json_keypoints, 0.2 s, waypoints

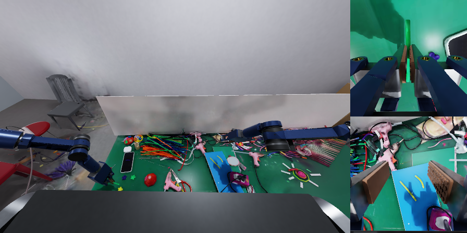R 449 -329 218, 42 11 -90, -8 -98 -16, 52. L 247 384 61, 1 -5 -100, 97 -24 2, 3. Base. Camera 16 -1 822, 74 0 -68, 1 -100 1
{"right": {"points": [398.1, -342.7, 325.9, 451.7, -294.0, 223.8, 446.0, -364.6, 212.3]}, "left": {"points": [245.9, 389.4, 181.0, 258.0, 381.1, 61.3, 235.2, 386.7, 60.9]}, "base": [0.0, 0.0, 0.000]}

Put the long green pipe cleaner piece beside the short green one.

{"right": {"points": [398.0, -342.8, 325.9, 451.7, -293.9, 223.8, 445.9, -365.0, 212.3]}, "left": {"points": [220.1, 428.1, 188.0, 230.4, 423.9, 68.1, 210.5, 425.9, 68.0]}}
